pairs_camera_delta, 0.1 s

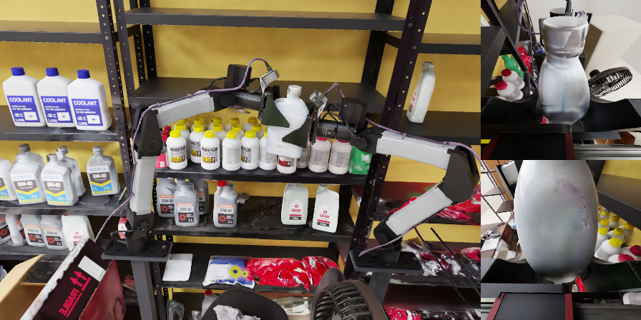R 154 -83 1064, -95 -17 26, 31 -42 85, 63. L 149 -127 1040, 94 25 -21, -31 42 -85, 61. Camera 986, 2 -88 -47

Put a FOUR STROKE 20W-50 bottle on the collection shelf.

R: position x=+0 y=-20 z=-12 rotation rx=+3.9 ry=-1.7 rz=+3.3 grip=-40 | L: position x=-1 y=+8 z=+5 rotation rx=-1.0 ry=-1.4 rz=+1.3 grip=-38
